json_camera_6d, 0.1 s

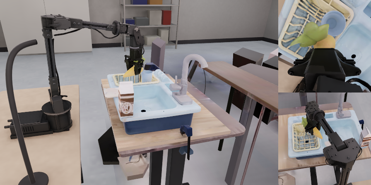R -22 -87 847, -3 91 41, 74 30 -61, 28. Camera 384, 1 -91 -42
{"arm": {"position": [-0.022, -0.087, 0.847], "rotation": [0.675, -0.283, 0.681, 0.737, 0.296, -0.607], "gripper": 0.028}}

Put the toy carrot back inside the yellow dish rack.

{"arm": {"position": [-0.040, -0.089, 0.888], "rotation": [0.577, -0.328, 0.748, 0.817, 0.248, -0.521], "gripper": 0.022}}
